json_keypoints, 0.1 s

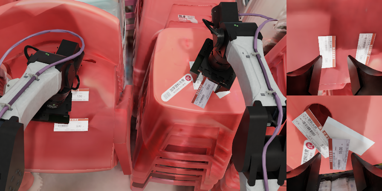R 480 -233 100, 25 -6 -97, -48 -88 -7, 57. L 411 163 60, 9 34 -94, 100 0 10, 47. Camera 2 -1 928, 47 -6 -88, -3 -100 6
{"right": {"points": [450.3, -226.6, 215.7, 498.8, -199.6, 102.5, 462.0, -267.2, 96.9]}, "left": {"points": [400.4, 121.6, 172.6, 444.5, 162.8, 63.6, 377.4, 162.6, 57.1]}}

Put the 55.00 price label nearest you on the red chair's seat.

{"right": {"points": [450.4, -225.1, 207.4, 496.0, -201.1, 92.6, 458.9, -267.6, 89.2]}}
